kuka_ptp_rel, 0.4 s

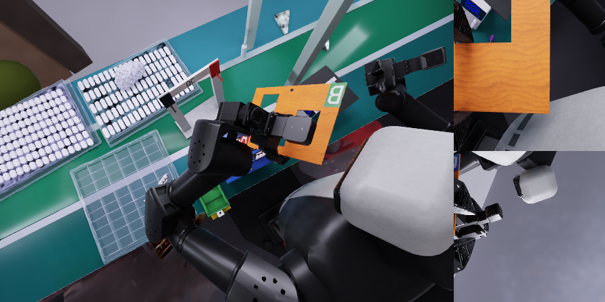R joints 31 -51 -20 -118 -83 -32 84, 255 -256 516, 0 84 55, 92 -22 34, 28. L joints -56 32 -42 -137 17 46 -94, 224 -39 404, -45 -54 -71, -62 76 -19, 78. Camera 227 192 927, 16 -10 -98, -53 -85 0

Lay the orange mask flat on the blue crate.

R: PTP_REL {A1 -8.24, A2 -9.58, A3 -17.36, A4 -5.81, A5 21.54, A6 8.24, A7 3.07}
R: GRIP(27.9)
L: GRIP(36.4)
